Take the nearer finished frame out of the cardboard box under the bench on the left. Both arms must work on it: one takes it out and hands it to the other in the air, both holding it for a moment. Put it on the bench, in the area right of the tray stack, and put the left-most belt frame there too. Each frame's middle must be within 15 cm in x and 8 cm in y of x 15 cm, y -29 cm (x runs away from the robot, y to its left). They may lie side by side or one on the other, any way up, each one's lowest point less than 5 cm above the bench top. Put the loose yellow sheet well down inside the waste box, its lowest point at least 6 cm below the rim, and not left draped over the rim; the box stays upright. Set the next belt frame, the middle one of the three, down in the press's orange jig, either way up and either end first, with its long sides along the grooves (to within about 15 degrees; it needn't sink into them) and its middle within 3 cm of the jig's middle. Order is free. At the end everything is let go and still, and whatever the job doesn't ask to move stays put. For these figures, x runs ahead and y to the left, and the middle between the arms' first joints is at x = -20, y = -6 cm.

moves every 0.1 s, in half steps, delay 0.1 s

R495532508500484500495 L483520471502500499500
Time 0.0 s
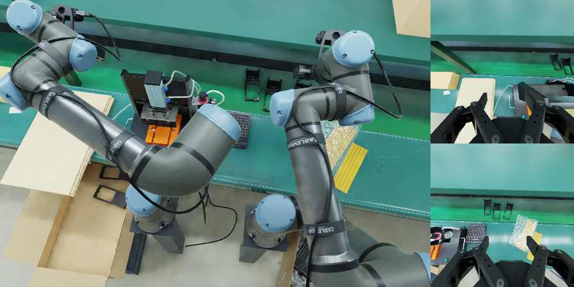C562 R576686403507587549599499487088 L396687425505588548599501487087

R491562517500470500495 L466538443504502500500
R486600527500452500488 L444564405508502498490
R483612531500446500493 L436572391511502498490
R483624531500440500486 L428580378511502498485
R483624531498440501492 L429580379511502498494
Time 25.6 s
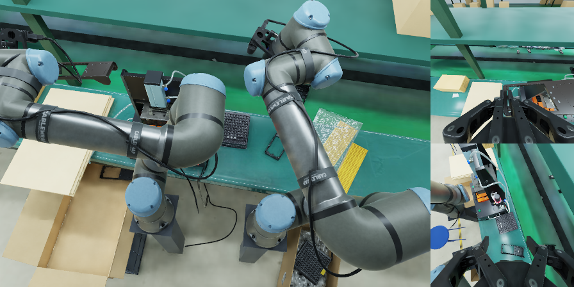C562 R530695407466593515541500591087 L380678409508573568599500489013

R490422522503482512500 L648460554
R483412526501480513500 L654472544
R465406532498478513500 L658484532
R456412531495478512500 L660490527
R438424532491482512500 L662496523
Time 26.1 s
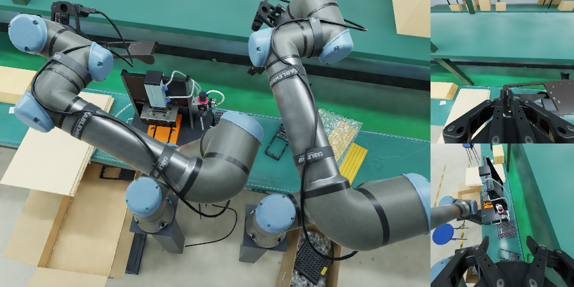C562 R526677412456589510527502596087 L414670420508574567599500489013

R430432532488484512500 L662498523
R422440532486486511500 L661498521
R419444532486488508500 L658498520
R424454529488490507500 L633498517
R434458525489492504500 L609498515
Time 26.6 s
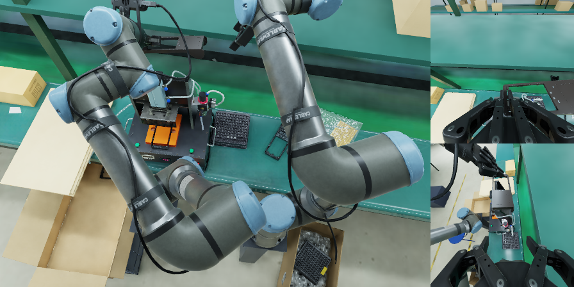C562 R507661420447585495514514598087 L453669425508574567599500489013

R463476515493494504500 L557500506
R485492506 L524500502
R501504502
hold
hold
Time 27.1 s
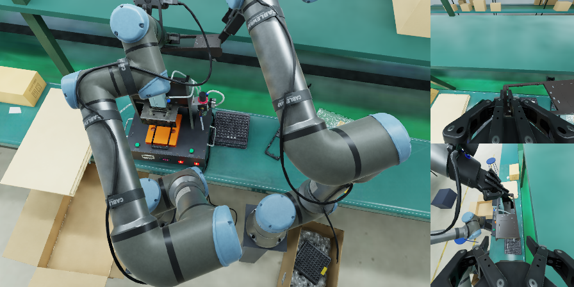C562 R503658421446584491511517598087 L460669426508574567599500489013

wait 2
R490516499
R478530499
R469544495
R469544495
R471546494
R472542496
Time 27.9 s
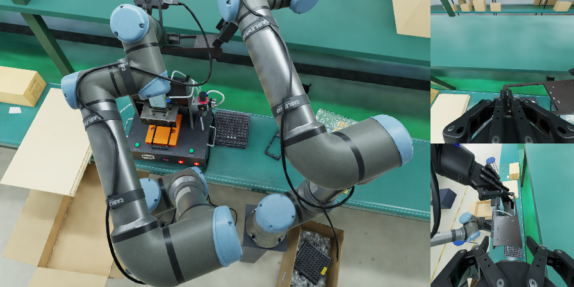C562 R498665421446584491511517598087 L460669426508574567599500489013

R482526497
R492510498
R499500498500500500460
R502500499500500500460
R502500499500500500460
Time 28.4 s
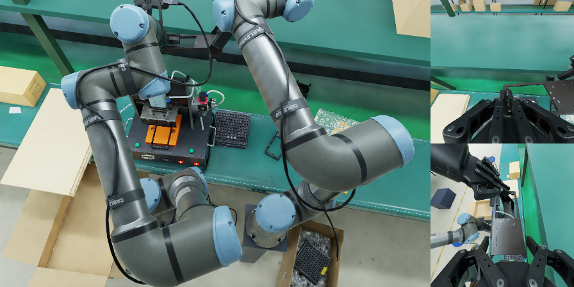C562 R495669421446584491511517598079 L460669426508574567599500489013

R502500499500500500460
R499500498500500500460
R499500498500500500460
hold
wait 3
L500498500498500501527
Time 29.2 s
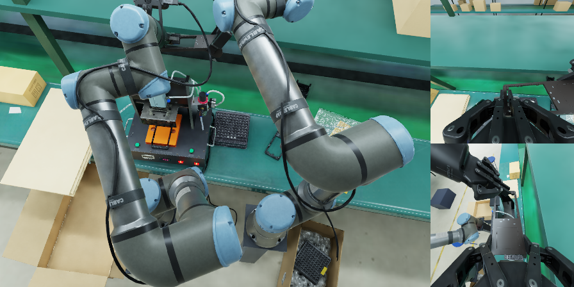C562 R495669421446584492511517598071 L460669426508574567599500489013

L500498500498500501527
L500498500498500501527
L500500500500500500517
hold
hold
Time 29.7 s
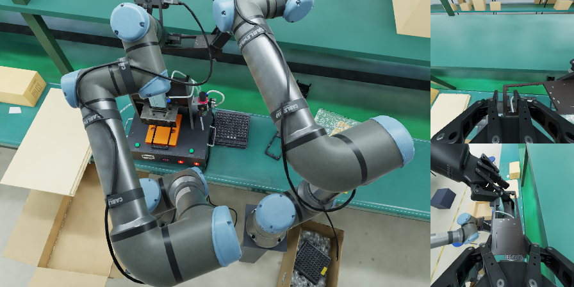C562 R495669421446584491511517598071 L460669426507574566599500489040

hold
L499478505
L498456508
R519514496 L497428515
R534528491 L496420516
R582532477 L496422516
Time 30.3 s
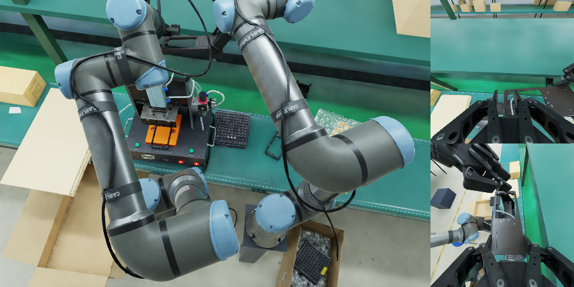C562 R496671420446584491511517598071 L460660428507574567599500489040

R612526466 L496434514
R641522456 L498464508
R643524455 L500484504
R643534451
R639544448502502499490
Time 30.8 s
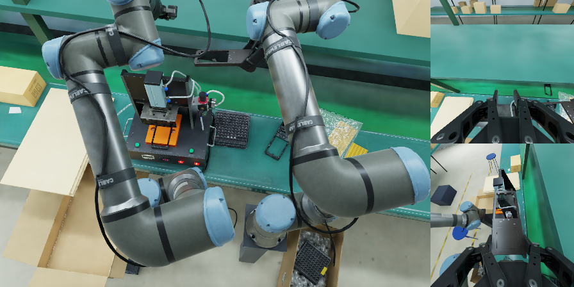C562 R523677412446584491511517598071 L460650430507574566599500489040

R623568444502504499490
R613584443503506498490
R590608440505508497490
R576616439507510496490
R554630438507512496490
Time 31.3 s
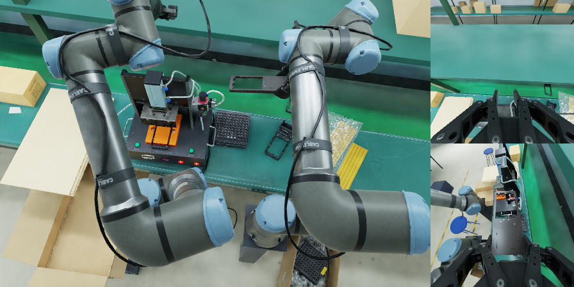C562 R550698397447585497516514598071 L460650430507574566599500489040

R544634441507512496490
R535638442507512496490
R535638442507512496490
R535636442508512498490
R535636442508510498490
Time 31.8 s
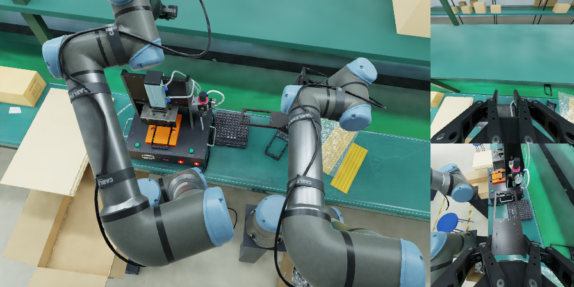C562 R558726385449586505524509597071 L460650430507574566599500489040

R535638442508510498490
R535638442505512497490
R537638441505512497490
R537638441507512496490
R528630453505508497490
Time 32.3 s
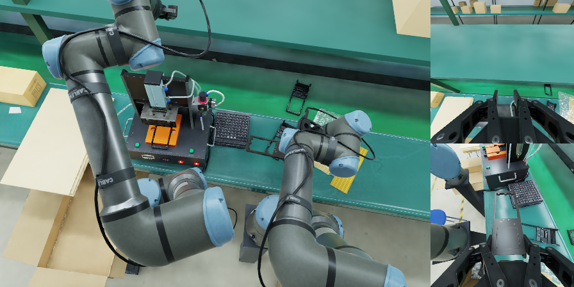C562 R567761370452586515534502594071 L460650430507574566599500489040

R522624466503508498490
R511608484
R507600491
R500574500
R499558498
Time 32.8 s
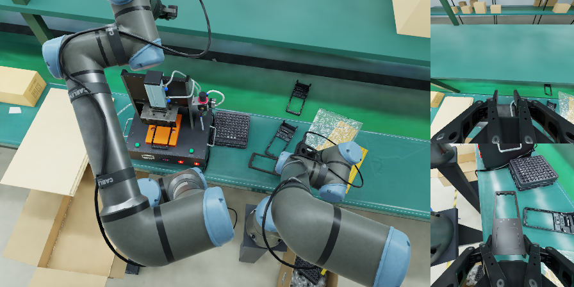C562 R570784366454587518537500593071 L460650430507574566599500489040

R500528500
R500512500
hold
hold
R503500501500500500517
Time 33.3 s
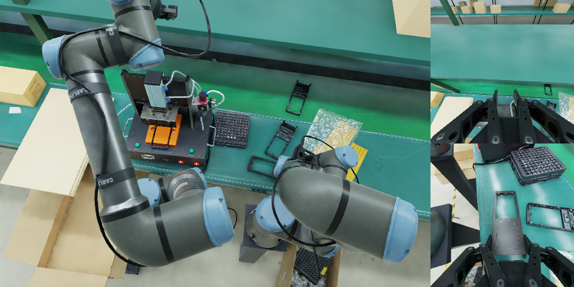C562 R570789366453587518537500593071 L460650430507574566599500489040

R502498499500500500517
R502500499500500500517
R500500500500500500514
hold
hold
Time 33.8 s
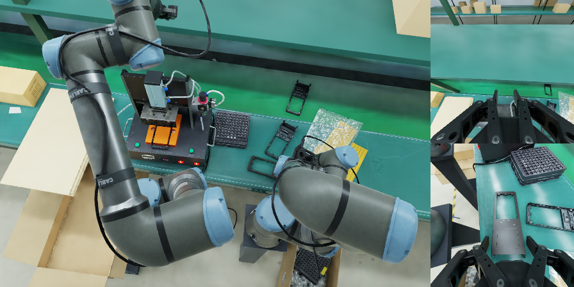C562 R570789366453587518537500593087 L460650430507574566599500489040

hold
R507474500
R515450498
R542422501499510498500
R561416501494522497500
R585440506487542494490
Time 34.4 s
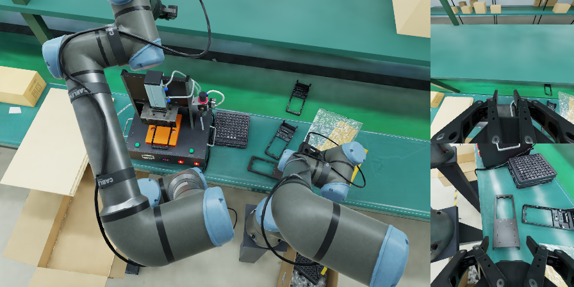C562 R576778366455587519542502591087 L460650430507574566599500489040

R593474508483554494490
R600506508480564493483
R601510510478566494492
R599512511477566493485
R599512511477566493492
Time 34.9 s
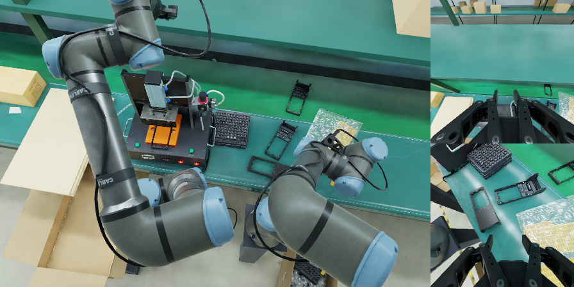C562 R596775368468592523576510565071 L460650430507574566599500489040

R598512509479566492485
R600514508480566493492
R600512508480564493486
R600512508478566494492
R598512509477566493486
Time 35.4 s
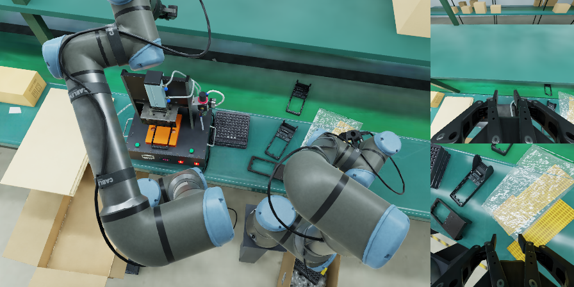C562 R618778370485597519598512516052 L460650430507574566599500489040

R598514509477566493492
R598512509479564492485
R599512507480566493492
R589512505480560493487
R582512505481556495494
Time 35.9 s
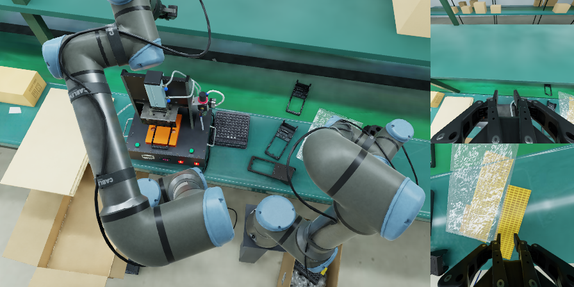C562 R641781372498600506593505464034 L460650430507574566599500489040

R549506504489532497495
R521504499495514499500
R501500497
hold
hold
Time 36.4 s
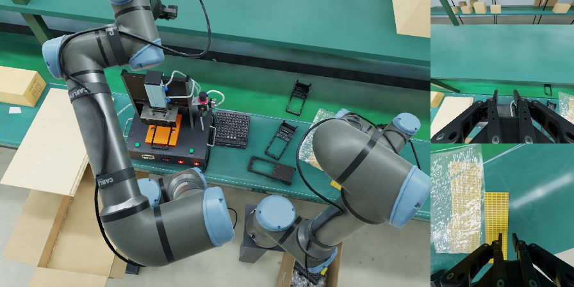C562 R649782373500600500584500446028 L460650430507574566599500489040

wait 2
R499516498
R498532497500502500500
R498546497
R500546496500504500500
R500538496
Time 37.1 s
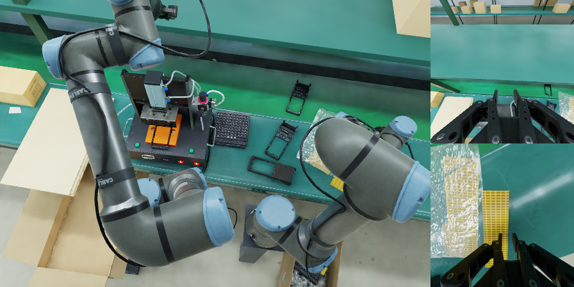C562 R649787372500600500584500446028 L460650430507574566599500489040

R498530497
R499516498
R499510498
R499502498500500500472
R499502498500500500472
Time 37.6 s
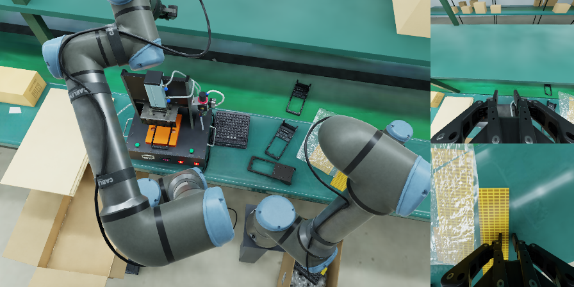C562 R649792372500600500583500445028 L460650430507574566599500489040

R499500498500500500473
R500500500500500500488
R500500500500500500492
R500500500500500500492
R500500500500500500492
hold
R495478503
R490456506
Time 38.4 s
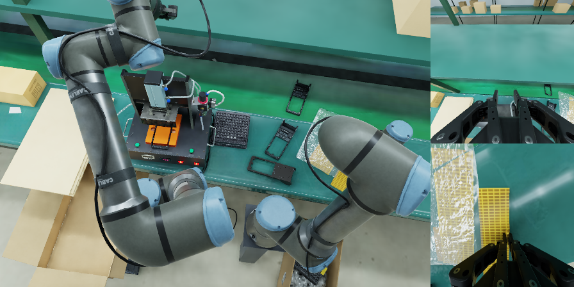C562 R648791372500600500583500445009 L460650430507574566599500489040

R484442512
R479446515
R470452520
R465454523
R466464525
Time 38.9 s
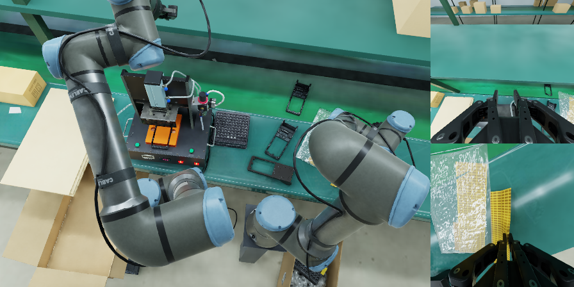C562 R644781375500600500583499445009 L460650430507574566599500489040

R468470521
R477448516
R483422510
R497416467503498501492
R504432424504496500492
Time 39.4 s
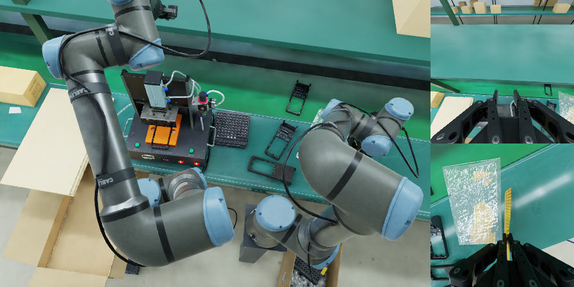C562 R638768378500600500583500445009 L460650430507574566599500489040

R511464373505496497492
R511486354507496496492
R513502341507494496492
R514500343507494496492
R514500343507494496492
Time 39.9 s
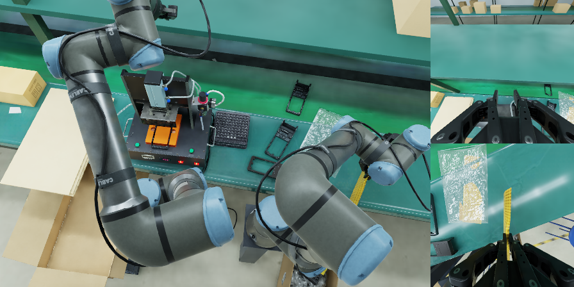C562 R641762349502600504586500448009 L460650430507574566599500489040

R514500343507494496492
R514500343507494496492
R514500343507494496492
R513502341507494496492
R513502341507494496492
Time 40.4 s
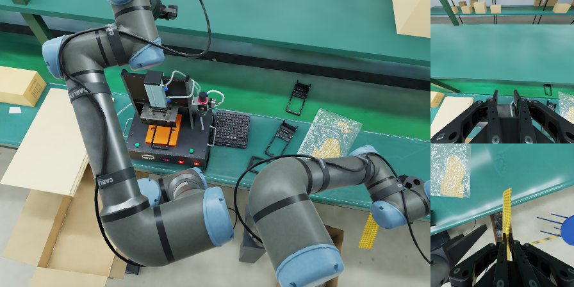C562 R644762313505599510588500452009 L460650430507574566599500489040

R509526351509494495492
R503548356511492496492
R488598398511492496492
R476626435510492497492
R466652485510494497492
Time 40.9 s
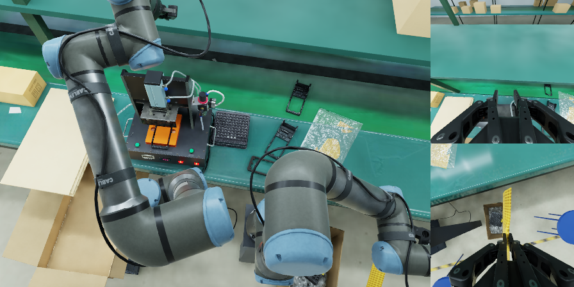C562 R645773282508598517591500458009 L460650430507574566599500489040

R464654502510494497492
R462656518510494497492
R461656516508494498492
R459654517508494498492
R461656516508494498492
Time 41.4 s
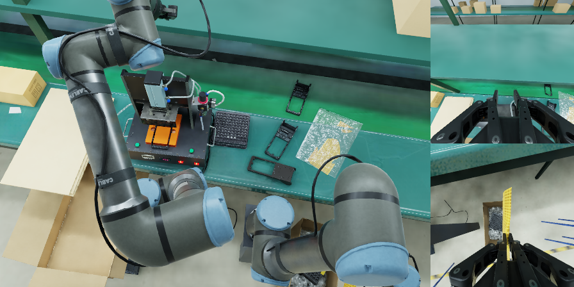C562 R637808283510596525593500462009 L460650430507574566599500489040

R461654516510494497492
R459656517511494498492
R459654517511494498492
R462654518508494498492
R469650514505494497492
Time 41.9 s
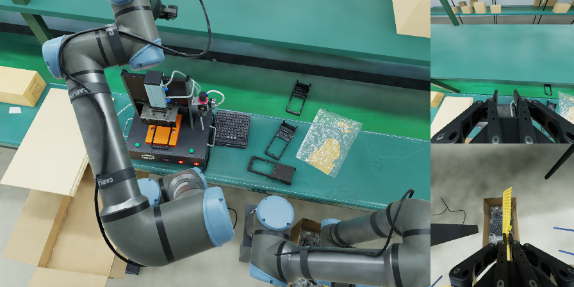C562 R628847287511594533594500467009 L460650430507574566599500489040

R475646513506496499492
R484638509
R491636508
R495630508
R498628508
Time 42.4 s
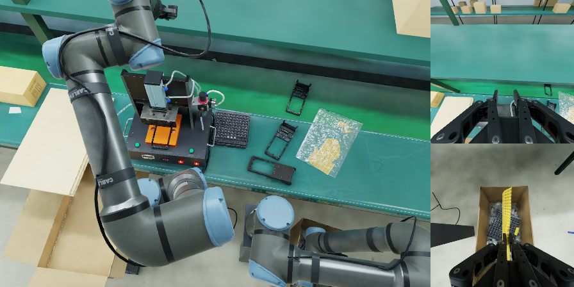C562 R625876289511593535595500469009 L460650430507574566599500489040

R500624507
R499622505
R499608505
R499598505
R499578505
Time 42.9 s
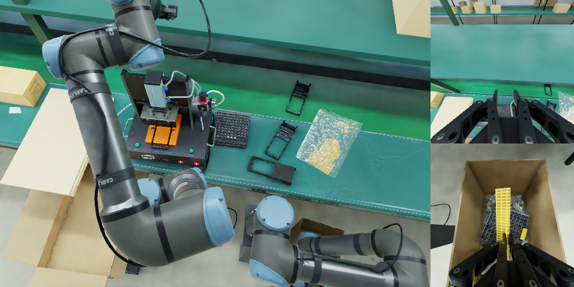C562 R625903290512593535595500469009 L460650430507574566599500489040

R499570505
R498538504
R498518501
hold
hold
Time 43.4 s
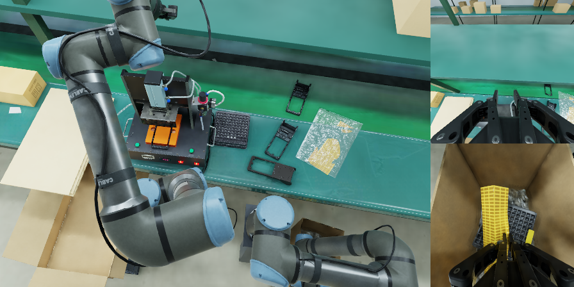C562 R625913291511593536595500469009 L460650430507574566599500489040

hold
hold
hold
hold
hold
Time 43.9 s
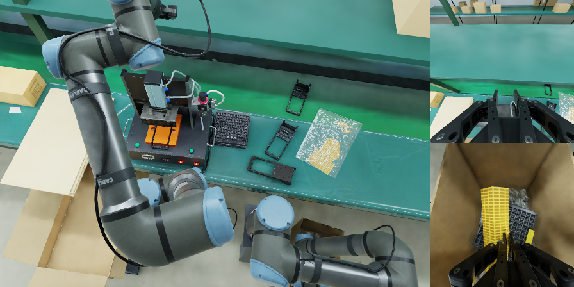C562 R625913291511593535595500469009 L460650430507574566599500489040

hold
hold
hold
R498498501500500500537
R498498501500500500537
R500498500500500500537
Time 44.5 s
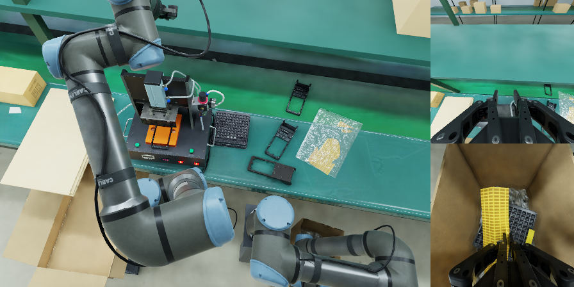C562 R625913291511593536595500469019 L460650430507574566599500489040

R502500499499500498526
R501476497500500500513
R501450495
R499414491
R503400489
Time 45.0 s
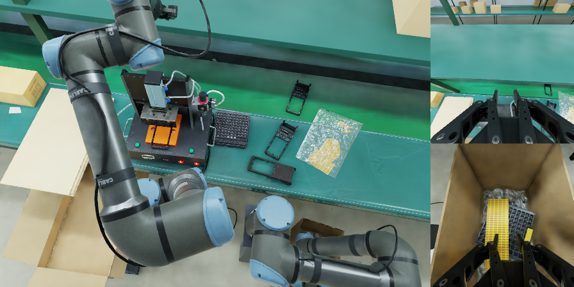C562 R625906290511593535595501469045 L460650430507574566599500489040

R502388487
R505390488
R501404490
R502420492
R502456496
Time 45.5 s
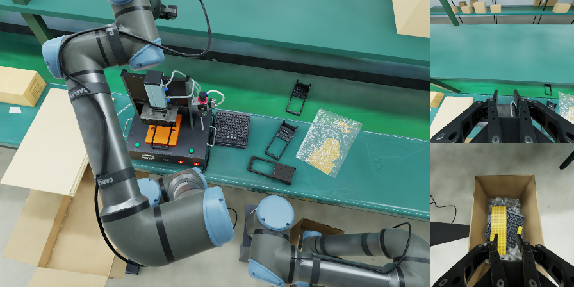C562 R624885288511593535595501469045 L460650430507574566599500489040

R503480498
hold
hold
hold
hold
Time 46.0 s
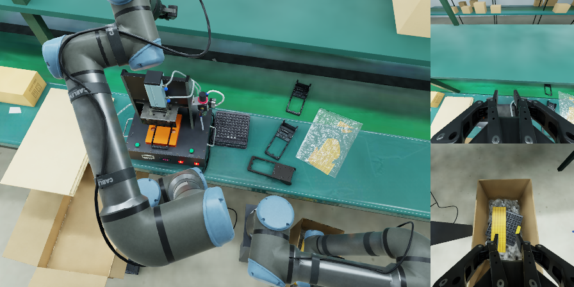C562 R624881287511593535595501469045 L460650430507574566599500489040

hold
hold
hold
hold
hold
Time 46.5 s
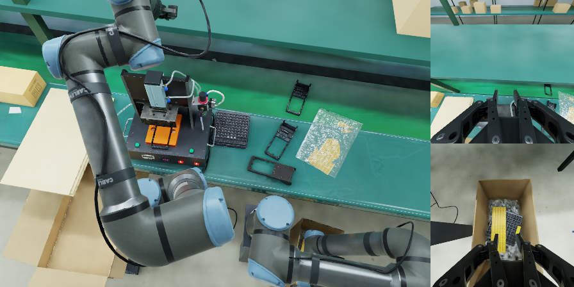C562 R625881287511593536595501469045 L460650430507574566599500489040

hold
hold
hold
hold
hold
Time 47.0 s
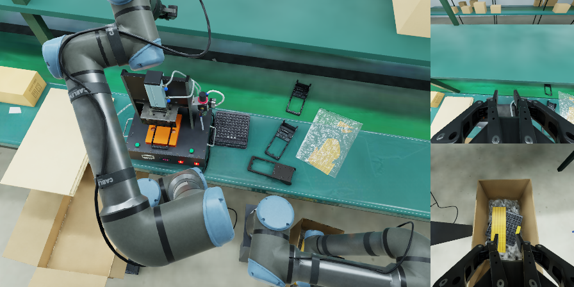C562 R625881287511593536595501469045 L460650430507574566599500489040

done
